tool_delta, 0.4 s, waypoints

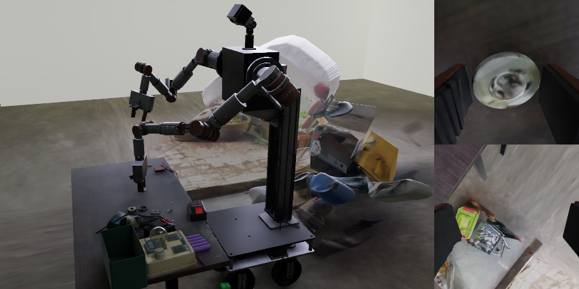R -462 645 2231, -23 97 -10, -85 -15 51, 72. L -360 838 1698, 0 100 0, -2 0 100, 44. Base. Camera 873, 0 34 94, 100 0 0

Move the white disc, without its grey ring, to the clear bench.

R500500500500500500500 L499501512500500500496 B500500500
